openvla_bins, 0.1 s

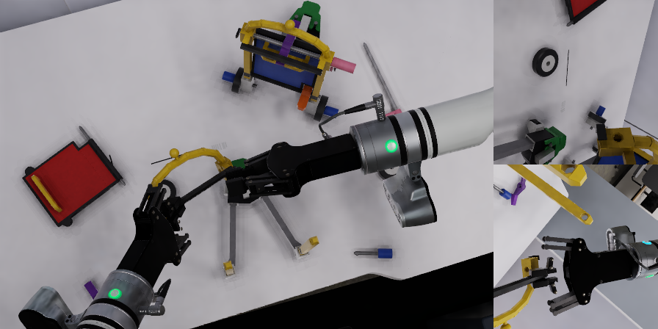R -9 19 695, -97 25 7, 5 44 -90, 19. L -95 57 797, 27 -60 75, -32 -80 -51, 9. Camera 978, 0 -26 -97

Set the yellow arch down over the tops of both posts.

128 128 128 128 128 128 77 133 138 118 142 121 152 0
